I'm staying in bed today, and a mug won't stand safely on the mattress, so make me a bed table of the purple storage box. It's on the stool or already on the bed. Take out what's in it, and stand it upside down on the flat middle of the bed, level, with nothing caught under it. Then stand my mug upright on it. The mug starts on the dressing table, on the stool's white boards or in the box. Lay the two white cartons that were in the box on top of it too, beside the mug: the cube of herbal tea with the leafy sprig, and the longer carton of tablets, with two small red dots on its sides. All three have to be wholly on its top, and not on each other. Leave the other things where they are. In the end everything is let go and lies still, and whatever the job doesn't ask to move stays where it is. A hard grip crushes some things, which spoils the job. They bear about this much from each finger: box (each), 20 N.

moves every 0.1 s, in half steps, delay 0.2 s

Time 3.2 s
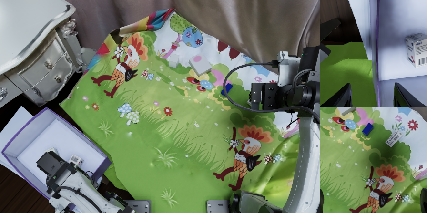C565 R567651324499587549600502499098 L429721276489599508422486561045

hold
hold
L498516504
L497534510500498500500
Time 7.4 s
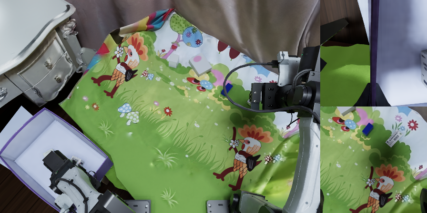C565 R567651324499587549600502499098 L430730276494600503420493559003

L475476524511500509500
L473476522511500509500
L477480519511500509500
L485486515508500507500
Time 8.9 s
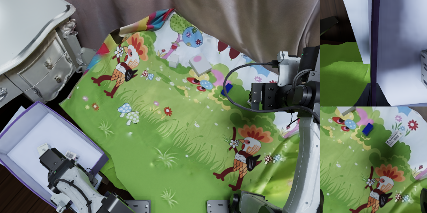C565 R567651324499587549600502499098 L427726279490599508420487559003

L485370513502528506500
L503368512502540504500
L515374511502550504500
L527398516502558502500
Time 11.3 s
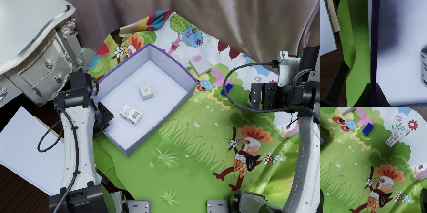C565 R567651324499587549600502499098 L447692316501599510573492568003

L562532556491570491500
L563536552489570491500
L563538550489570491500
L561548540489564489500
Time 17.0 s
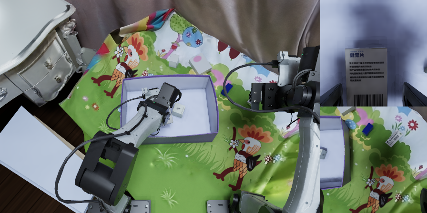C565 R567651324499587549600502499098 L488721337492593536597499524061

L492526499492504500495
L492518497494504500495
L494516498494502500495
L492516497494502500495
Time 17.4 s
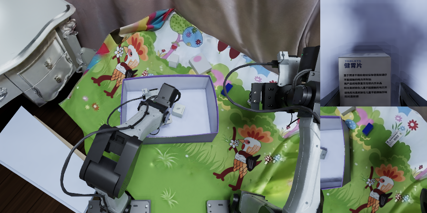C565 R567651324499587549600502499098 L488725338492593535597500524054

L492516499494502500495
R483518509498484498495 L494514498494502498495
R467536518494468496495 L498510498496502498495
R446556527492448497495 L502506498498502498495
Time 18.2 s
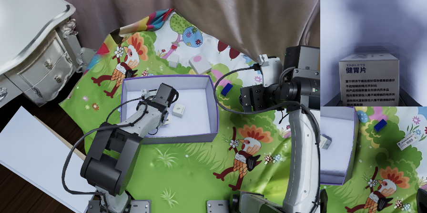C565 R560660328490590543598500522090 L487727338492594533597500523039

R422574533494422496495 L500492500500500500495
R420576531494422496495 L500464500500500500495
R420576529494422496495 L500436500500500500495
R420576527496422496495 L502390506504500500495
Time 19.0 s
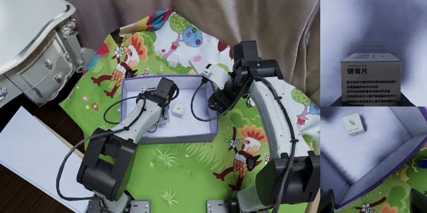C565 R538686338472594518557501582076 L486715334489596525597505523033

R471512512504470504495 L507430518514500495500
R483492509506484506495 L505458512512500495500
R483490509506490506495 L502464508510498495500
R485490511506494506495 L502464508510498497500
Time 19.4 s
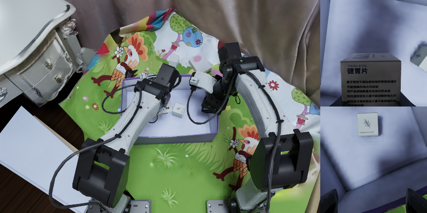C565 R532694339470595508538504593069 L487702337491595529597502523033

R485490509504494506500 L502464506508498498500
R486490507504496504500 L503464510510498495500
R490494507 L502474508508500498500
R494498502 L502486504
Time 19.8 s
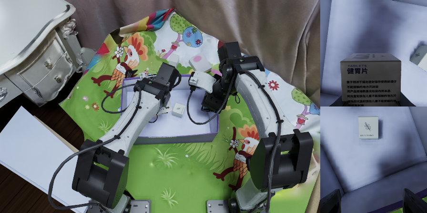C565 R531693340469595509535503594064 L487700337491595530597502523033

hold
hold
hold
hold
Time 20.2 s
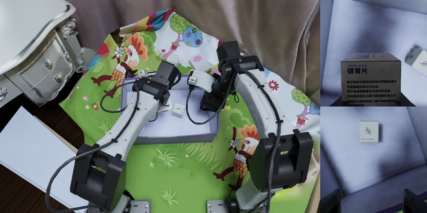C565 R530692340468594510534502594064 L487698338492594532597500523033

L492498468500514500500
L484492435500528500500
R482514503 L484490397500544500500
R462528504 L490494378498556500500
R448542499 L498504372494562502500
R449556489490504499500 L510510369490566505500
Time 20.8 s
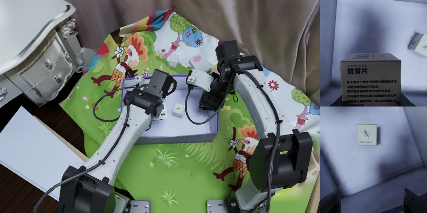C565 R528692342467594512533500594063 L484693328497593537599499512033

R475550484488508497500 L516522379490568503500
R497536482488508495500 L517534387492568502500
R511522485492508495500 L518558401492568502500
R511518487494506494500 L518574411490568505500
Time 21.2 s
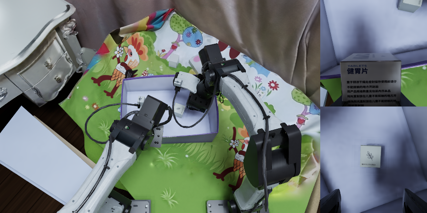C565 R519697343465593512531499595063 L484690309507593537598499482033

R511520487494506494500 L520600431490568505500
R511520487494506494500 L525614444492568502500
R509514491494504496500 L521628453490566505500
R506506496 L519634455490566505500
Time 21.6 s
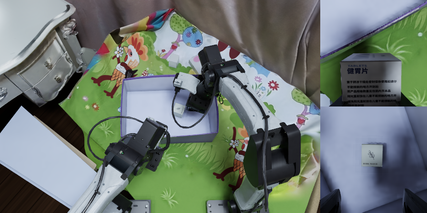C565 R520698342466593511533501595063 L486700298517593534588501453033

R504504496 L514622461490552505500
R504504496 L506612462488538505500
R504504496 L502588468488524503500
L498572470488516503500
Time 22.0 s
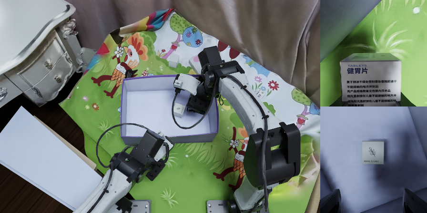C565 R520699342467594510534502594063 L488717295524593529573502432033

L496548474488512503500
L496536474490508503500
L499528476490508501535
L497526478490506501535
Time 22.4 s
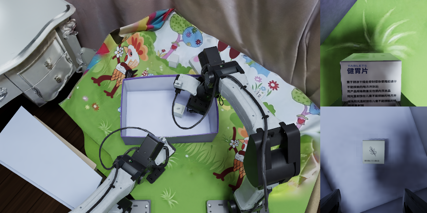C565 R520699342467594510534502594063 L489725294525593526569502427033

L497524478490506501518
L497524478490506501500
L495486478492504500500
L491446481
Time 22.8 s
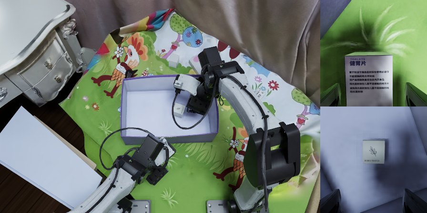C565 R520699341467594510534502594063 L489726293525594524567502426067

L490408499498492494500
L496382526503482488500
L484402537497462486500
L474430538489450485500
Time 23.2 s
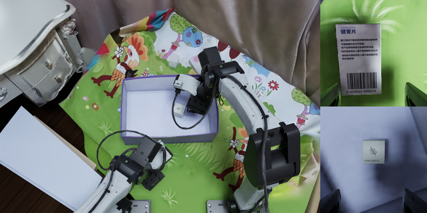C565 R520699341467594510534502594063 L485720288522596517568497427067

L466448536481440483500
L466454536479436481500
L466454538479434481500
L466454540481432481500
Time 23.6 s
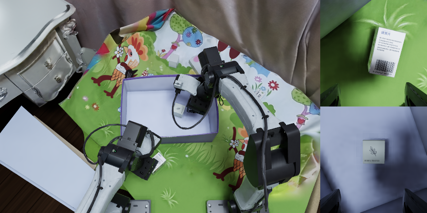C565 R520700341467594510534502594063 L479710293522596516585489448067

L463456542481432481500
L461460543481432481500
L457464547479432481500
L457466549479430481500
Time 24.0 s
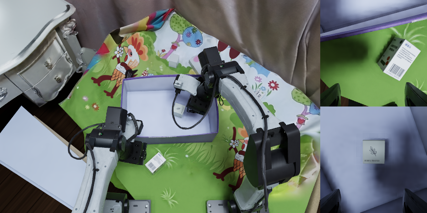C565 R520700341467594510534502594063 L472705298525596512596477483067

L455470555481430479500
L453474555481430477500
L452480559480432473500
L450484563480432471500
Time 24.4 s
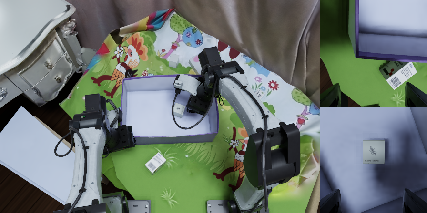C565 R520700341467594510534502594063 L464702305530595509593469521067

L450490569482434467500
L452494573482434465500
L459504579482436461500
L463512584479436459500
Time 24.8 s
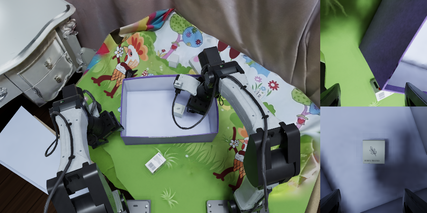C565 R520700341467594510534502594063 L454703315540591510575462554067

L474528594475438459500
L482540601471440460500
L498550596468444462500
L508556590466448464500
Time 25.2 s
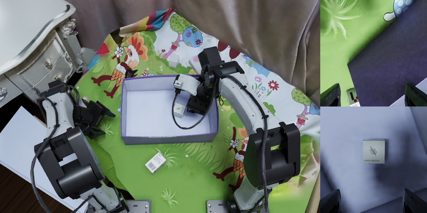C565 R520700341467594510534502594063 L448708327553584512547459578067

L510532562474462476500
L508508536485476485500
L505488522496488492500
L503488520500494496500
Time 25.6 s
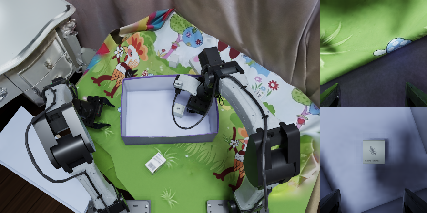C565 R520700341467594510534502594063 L448719338563577513522467592067

L503490516
L503492514
L503496510
L502498504
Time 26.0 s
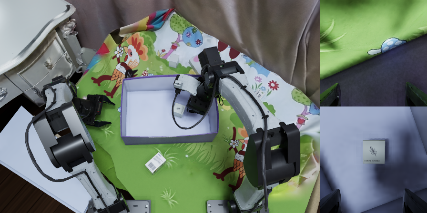C565 R520700341467594510534502594063 L448717340563576515519467592067

hold
hold
hold
hold
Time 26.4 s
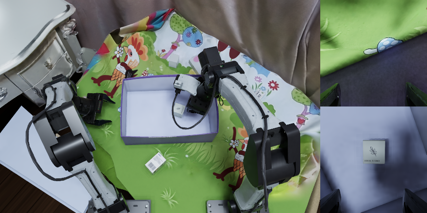C565 R520700341467594510534502594063 L448717341564576515518467593067

R492522504
R484544505500502500500
R480560507
R476564505
R474562508500504498500
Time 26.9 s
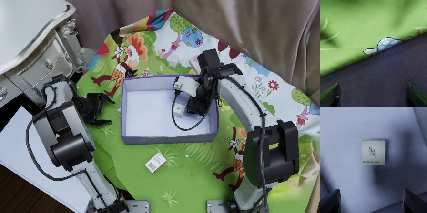C565 R520704342467594509534502594063 L448717341564576515517467593067

R474560508
R476554507502506498500
R481548509502506498500
R485544511502506496500
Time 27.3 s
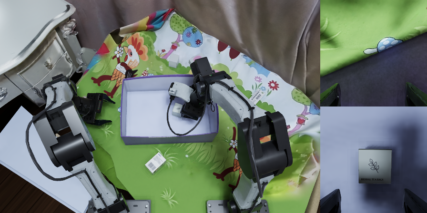C565 R516715342467594509534503594063 L448717341564576515517467593067

R485542513502504496500
R485540513502504496495
R485538513502504496495
R489524511502504496495
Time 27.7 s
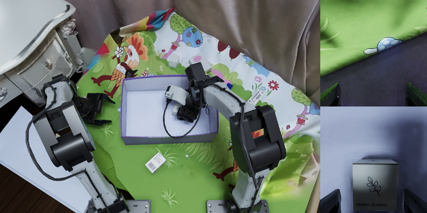C565 R513723344467594509534503594062 L448717341564576515517467593067

R495512508502504496495
R497502508504504498495
R497500510506504498495
R497500508506502498495
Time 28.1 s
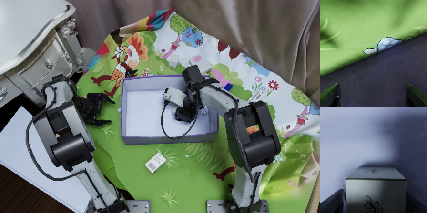C565 R512727344467594508535505594055 L448717341564576515517467593067

R499500508504502498495
R498500506504502498495
R498500506502502498495
R498500502502502498495
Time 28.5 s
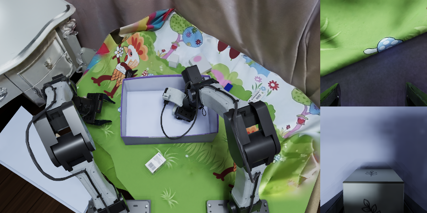C565 R511727344467594509535503594048 L448717341564576515517467593067

R500500502500500500495
R500500502500500500495
R500500502500500500495
R500496502500500500495
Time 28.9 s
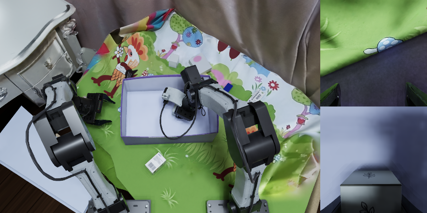C565 R511727345468594510536502593041 L448717341564576515517467593067

R502492502500500500495
R500464502500500500495
R500436502500500500495
R499390508504500502495
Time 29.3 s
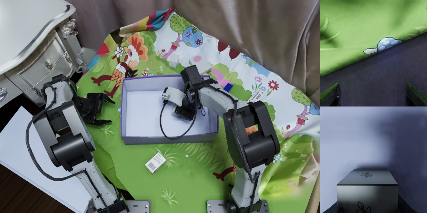C565 R511727345469594510536502593035 L448717341564576515517467593067

R493348520512500505495
R492330527516500507495
R492336527518500507495
R493390518514500505508
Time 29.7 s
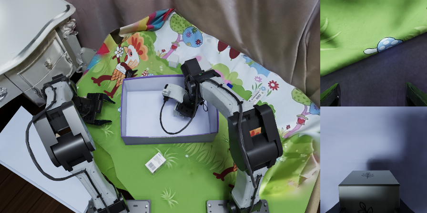C565 R512715343471596504536507593032 L448717341564576515517467593067

R495436512512500505500
R498462506508500503500
R500468502506500504500
R500468502506500504500
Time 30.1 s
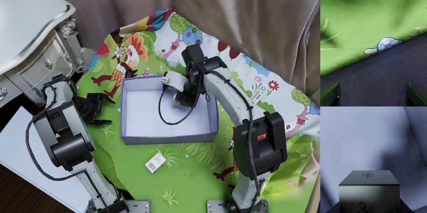C565 R511702345469595508536504593032 L448717341564576515517467593067

R500468502506500504500
R498468504506500504500
R498474506506500504500
R498486504
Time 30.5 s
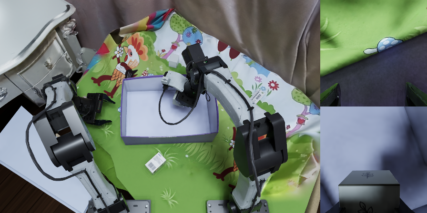C565 R511700345469595509536503593033 L448717341564576515517467593067

hold
hold
hold
R506494464500506500500
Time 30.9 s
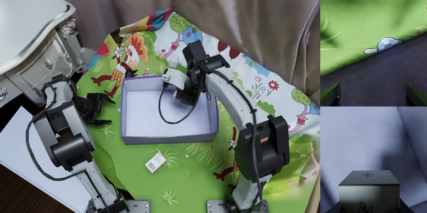C565 R511698346468594511536501593033 L448717341564576515518467593067

R513488425498514500500
R523484382498522500500
R522486368500526498500
R526496364498532498500
R528504366496536496500
